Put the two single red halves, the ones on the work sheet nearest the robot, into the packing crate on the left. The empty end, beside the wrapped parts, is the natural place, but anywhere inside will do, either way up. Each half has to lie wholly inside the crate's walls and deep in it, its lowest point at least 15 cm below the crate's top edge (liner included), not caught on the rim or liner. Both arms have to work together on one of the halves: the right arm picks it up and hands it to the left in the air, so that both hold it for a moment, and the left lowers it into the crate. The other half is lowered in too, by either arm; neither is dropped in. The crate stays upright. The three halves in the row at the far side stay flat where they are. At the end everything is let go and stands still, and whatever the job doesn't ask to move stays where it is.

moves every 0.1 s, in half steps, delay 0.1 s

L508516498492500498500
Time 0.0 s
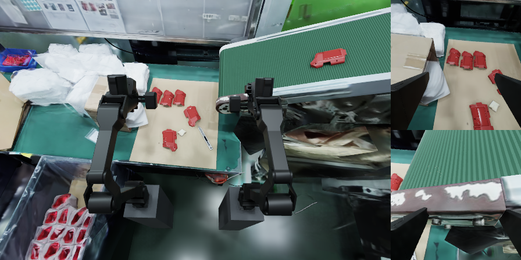C561 R554669381502568573600499498086 L441662385504563577600499495087

L518534496484500496500
L536570488465498493500
L551592482453498490500
L558604472446496491500
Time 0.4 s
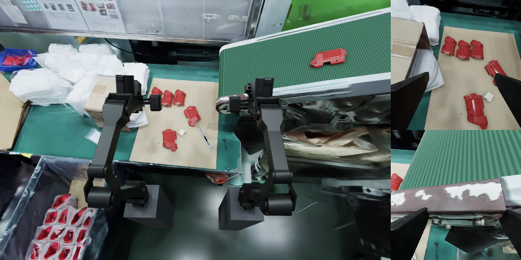C561 R554669381502568573600499498086 L446671383506575566600495496087

L557604470445496493500
L554600459443494496500
L551594448441492500500
L545590438442490507500
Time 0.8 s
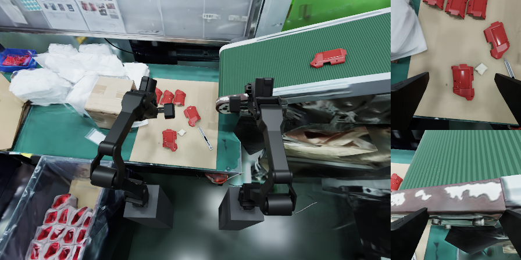C561 R555669381502568573600499498086 L457692375507594532600491503087

L543590434443490512500
L528594452459494512500
L516598470476496507500
L507576488489498503500
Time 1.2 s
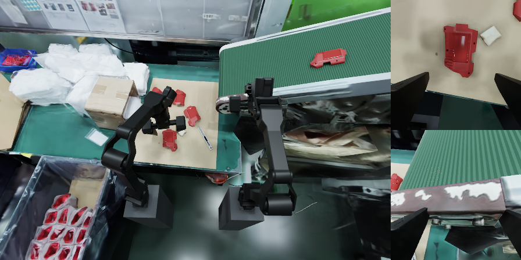C561 R555669381502568573600499498086 L465713364499600499599501511087

L503548495
L502520501
L498508499
hold
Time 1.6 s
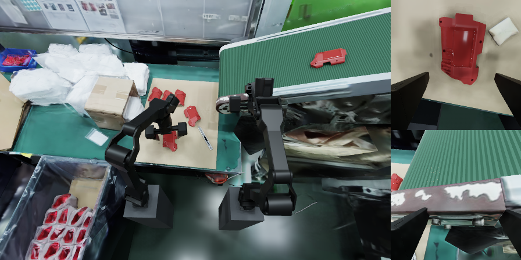C561 R555669381502568573600499498086 L465719363499600497599502511087

hold
L499516497
L503530495
L501550494
L502564496
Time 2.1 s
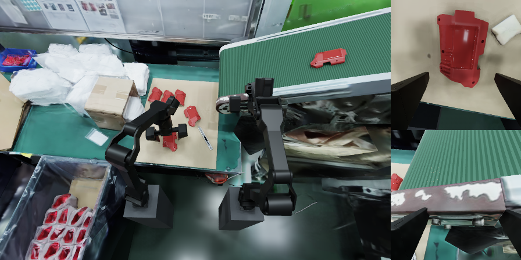C561 R555669381502568573600499498086 L465723363499600497599502511087

L501552498
L500534500
L500514500
L501506498
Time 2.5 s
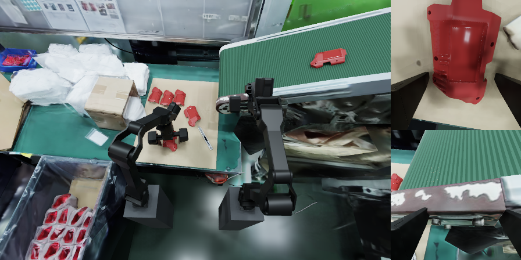C561 R555669381502568573600499498086 L465732362499600497599502511087

L500500500501500498461
L500500500501500498461
L500500500500500500477
L500500500500500500481
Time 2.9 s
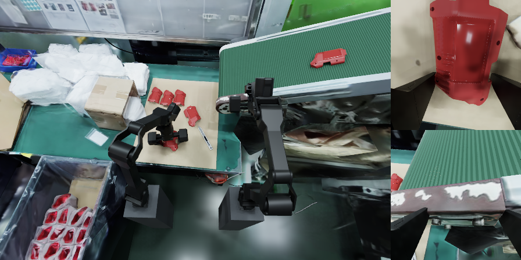C561 R555669381502568573600499498086 L465732362499600497599501511067

L499500502501500498481
L500500500500500500481
hold
hold
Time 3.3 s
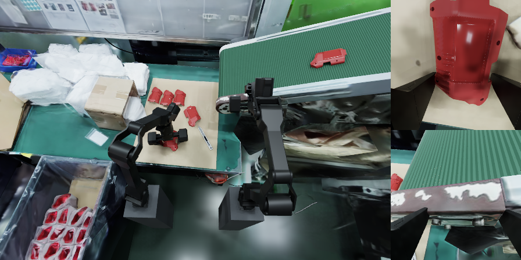C561 R555669381502568573600499498086 L466732362499600497599501511067

hold
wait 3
L497480496
L496458495
R496492482 L484422482500492500490
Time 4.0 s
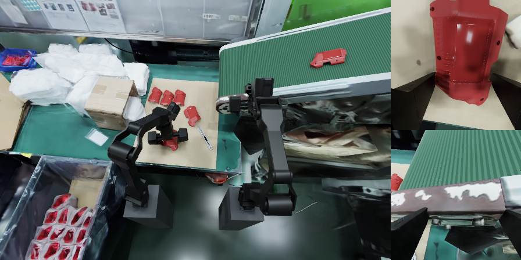C561 R555669381502568573600499498086 L465728362499600497599501511067

R492484464 L473396474500482500490
R476470430500494496500 L449420459500458500490
R465462406499488493500 L428458447500440500490
R443476412499466481500 L418486446500428500490
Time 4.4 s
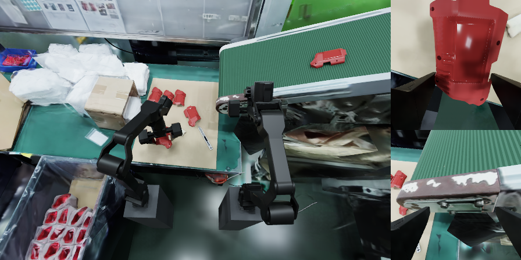C561 R551664372502568573600497501086 L458713356499600497595502530067

R433496431498448470500 L417492452500426500490
R424514456500436462500 L415498460500424500490
R424522468500432462500 L413498464500422500490
R424530477501430460500 L412498466500422500490
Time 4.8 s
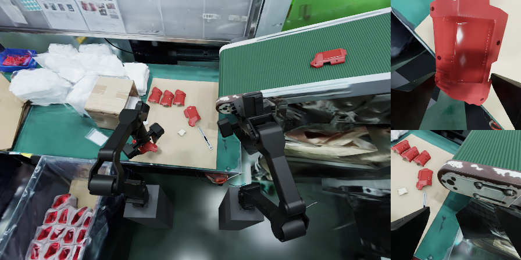C561 R538663359489569571590477536086 L441711347500600497567502574067

R426528478502430458500 L413496467500422500490
R429532480503430456500 L412496468500422500490
R431534481506430455500 L412498468500422500490
R433536484509428455500 L412500470500424500490
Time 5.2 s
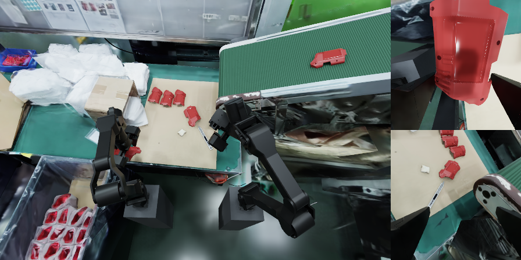C561 R523669355476574563552455572086 L423711340501600497518503598067

R437536486510428456500 L412498473500424500490
R443540492511428454500 L408498473500424500490
R444542495514428453500 L406500472500424500490
R451548503515428451500 L403500473500428500490
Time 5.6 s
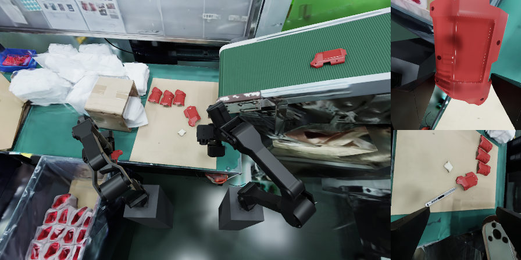C561 R511677352469579554495442581086 L405710334502600498466503594067

R454550509515426451500 L402500474500430500490
R461552517517428452500 L399498472500432500490
R463554523517428452500 L397500471500434500490
R471558532515430451500 L393500474502436501490
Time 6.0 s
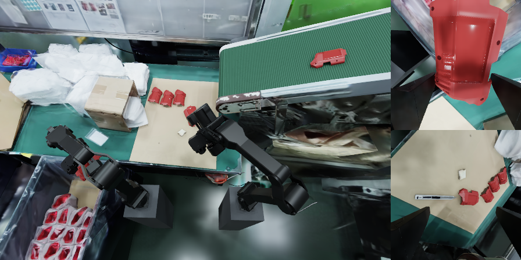C561 R502687354471584546439446558086 L385710329503600498425503567067

R477558538517430452500 L392500473500436500490
R485560544516432454500 L392506473500440500490
R489560549513432455500 L392516473500442500490
R496562557510434456500 L414558478500456500490
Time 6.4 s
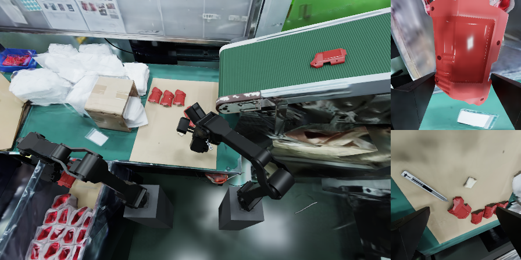C561 R498701363478589540404472508086 L361712323503600499403503524067

R501562562510436457500 L433596484500466500490
R504558580504452463500 L465626493501482498490
R507554597501464469500 L486634497500494500490
R506538601497488480500 L500624500
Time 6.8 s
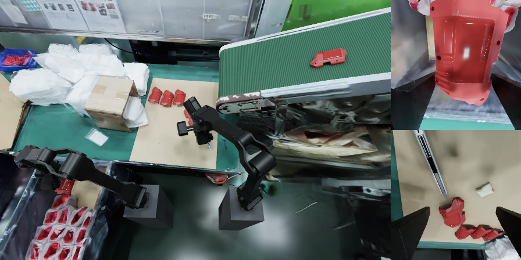C561 R498712376485592536403495475086 L352732320503600499400503509067

R507524597495504488500 L500610500
R502510567496510495500 L499576502
R502508542498506499500 L502550501
R499504518 L500520500
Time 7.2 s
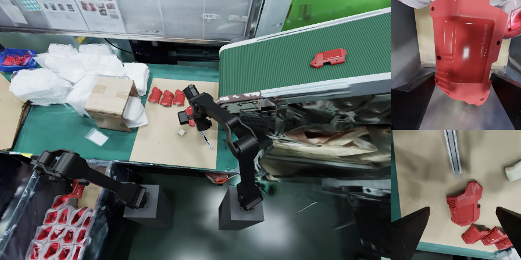C561 R499717393492594534403501475086 L352752320503600499400503509067

R499502506 L500508500
hold
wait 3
L496514498
L494528499
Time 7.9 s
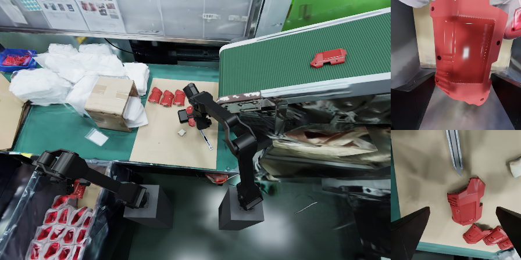C561 R499717394492594534403501476086 L353754320503600499400503509067

L488560498
L480586498501502498490
R498508499504498500500 L476602498
R493518496508494502500 L470602500
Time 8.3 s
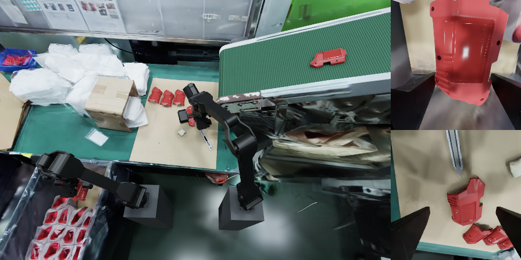C561 R499717394492594534403501476086 L350767319504600499401504509067

R488534500512494502500 L470598502
R485544508516494504500 L471592503
R488550514510496503500 L479574505
R491544520 L487562502
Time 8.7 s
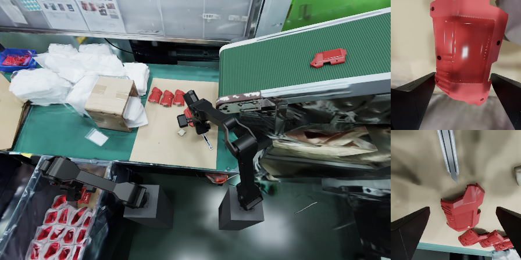C561 R497726395488590542404501471086 L345788319504600499401504509067

R497530519 L495542502
R498520512 L498528499
R496508507 L498512499
L499504502
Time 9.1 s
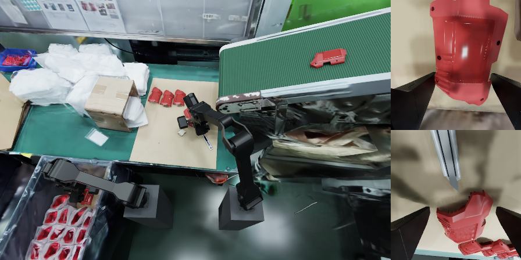C561 R497731397489590541404501472086 L344794319504600499401504510067

R497496501502500501461 L499500502500502500520
R500498500501500498461 L500500500500502500520
R500498500500500500475 L500500500500500500518
R499498502500500500481
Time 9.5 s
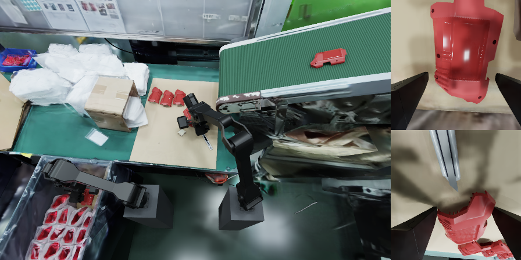C561 R496731397489590542404501471067 L344794319504600499401504510088

R499498502500500500481
R499498502500500500481
hold
hold
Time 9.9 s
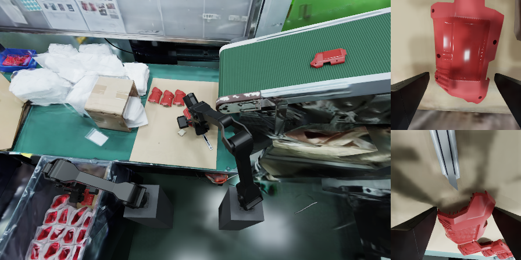C561 R496731397489590541404501472067 L344794319504600499401504510086

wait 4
R503482490 L499480502
R505462482 L500460500
R505438466494520511490 L503420499
R502422455489540521490 L506394497
R491442461481566535490 L512374495
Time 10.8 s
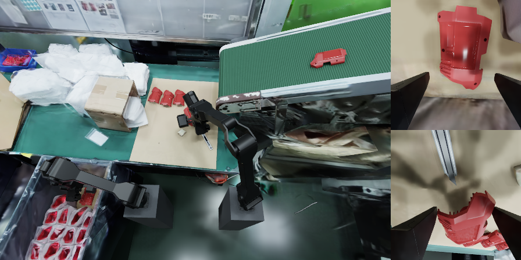C561 R497722393489591540402497480067 L344783320504600499401504510086

R483470473476582544490 L515368492
R480488478472590546490 L519366490
R482486479472590544490 L519366490
R480486478471590541490 L518366492
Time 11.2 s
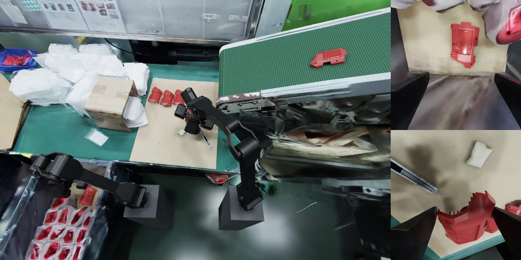C561 R494715387485593534412472538067 L346757318504600499401504510086

R480486478469590540490 L521368491
R481490476468592537490 L522366496500506500500
R481488476468592537490 L525368500502512501500
R481490476465592535490 L538388518504532502500
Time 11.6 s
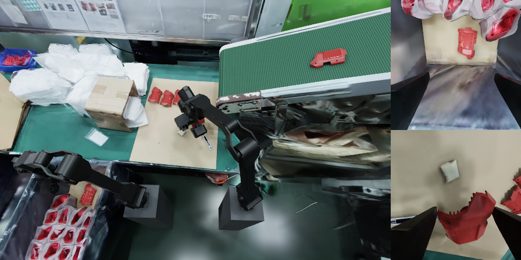C561 R490712383480594527463467587067 L350730317504600499401504512086

R484490475464592533490 L547406535504550502500
R484490475463592530490 L555436550504566502500
R482492474462592527490 L558456557505574503500
R480490473461592526490 L563472557506578501500
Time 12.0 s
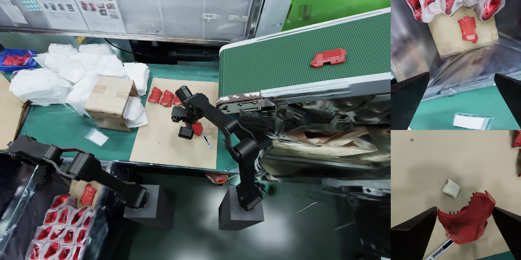C561 R487710378476595520530488595067 L359712325503600501411502546086

R484492475460594524490 L563474557506580501500
R484494475458594523490 L564474553508580502500
R482494474457592520490 L565476551507578504500
R482496474456594517490 L570478547507578504500
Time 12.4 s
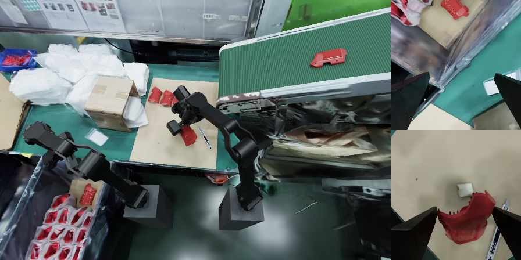C561 R483709373472595512582517555067 L372707336504600506449497586086

R482494474457592516490 L571478545507580504500
R485496474456594515490 L573480542507580504500
R485496474455592512490 L572480539507580504500
R487496474454592509490 L577482535507580504500
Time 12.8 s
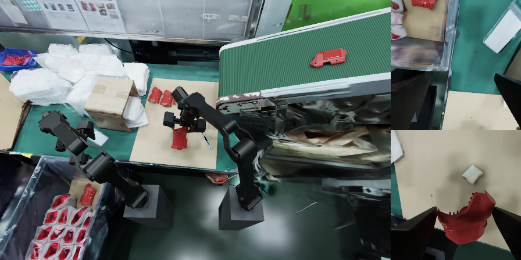C561 R480708368468595504594532487067 L386703345506599509502491600086

R487498474453594506490 L576482532510582503500
R487500474451594506490 L575484529510582503500
R488500475450592505490 L576486528509582505500
R490500476455582503490 L576486523511582506500
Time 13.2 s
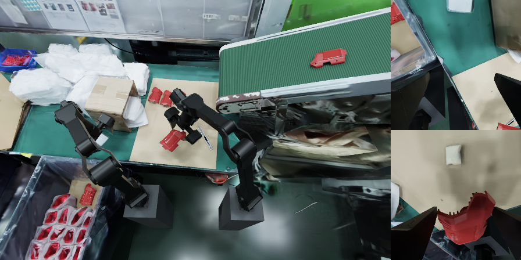C561 R477707363465593496555517419067 L403699353511599511561485578086

R491500479459574500490 L578488520511582504500
R492502485472550501490 L576488514511582504500
R494500490484532500490 L578488515511584504500
R498500495493512501490 L577490512511584504500
